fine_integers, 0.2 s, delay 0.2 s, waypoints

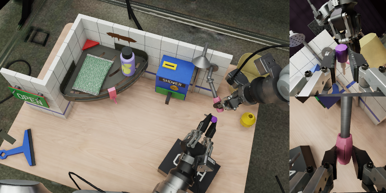R 513 -13 142, 6 42 -91, 80 -57 -21, 24. L 436 0 194, 97 -20 12, -9 -81 -58, 18. Camera 83 78 994, 41 14 -90, 32 -95 0
51282,-1298,14154,-24792,-12184,-3456,2391,43568,38,19419,-17425,7564,-20962,1796

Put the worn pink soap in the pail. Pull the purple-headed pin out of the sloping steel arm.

49967,-2658,12912,-24941,-12188,-3271,0,42876,491,19532,-17566,7574,-21065,0
